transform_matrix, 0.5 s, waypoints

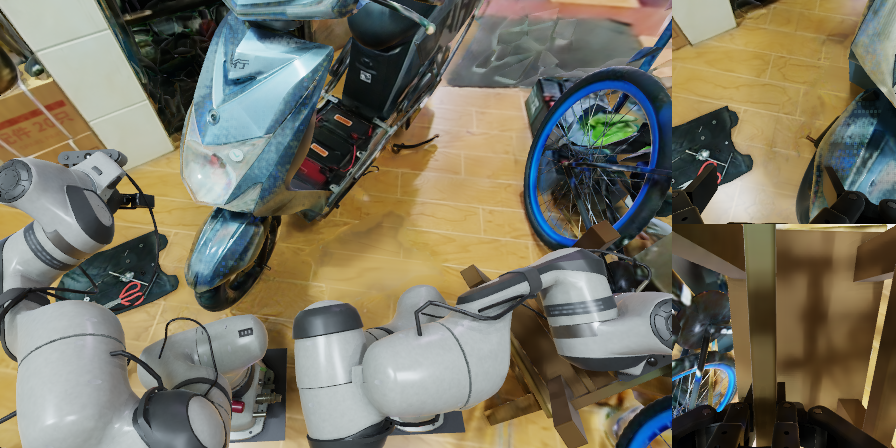R 50 -579 545, 28 -30 -91, -31 87 -38, 18. L 344 450 584, 46 -2 -89, 1 -100 3, 88. Camera -172 -17 1348, 50 -2 -86, -4 -100 0
right matrix: -0.906 -0.312 0.285 0.050 -0.394 0.868 -0.301 -0.579 -0.153 -0.385 -0.910 0.545; gripper: 0.018
left matrix: 0.885 0.009 0.465 0.344 0.022 -1.000 -0.022 0.450 0.464 0.030 -0.885 0.584; gripper: 0.088

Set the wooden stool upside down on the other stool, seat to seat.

right matrix: -0.922 -0.282 0.264 0.045 -0.364 0.863 -0.351 -0.595 -0.129 -0.420 -0.898 0.542; gripper: 0.000
